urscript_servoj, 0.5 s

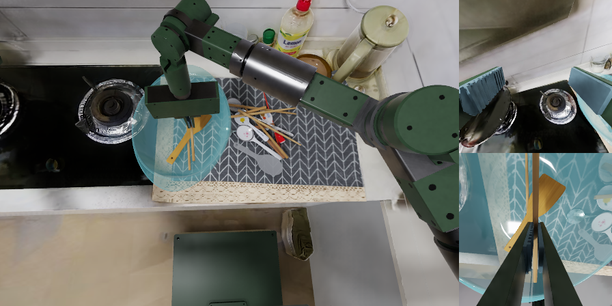R joints 12 118 -18 -32 116 86 53, 488 96 108, 0 1 -100, 8 -100 -1, 6. L joints -5 58 -50 -134 -51 125 -47, 458 377 419, 93 2 -36, -10 -95 -31, 86. Camera 226 19 682, 29 -4 -96, -3 -100 3
servoj([0.2091, 2.0579, -0.3193, -0.5574, 2.0264, 1.5091, 0.9204]) # right
rq_move(238) # right
servoj([-0.0954, 1.0106, -0.8707, -2.3432, -0.8906, 2.1764, -0.8211]) # left
rq_move(0) # left

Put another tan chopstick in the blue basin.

servoj([0.1210, 2.0765, -0.3591, -0.5406, 1.9932, 1.4551, 0.9581]) # right
rq_move(192) # right
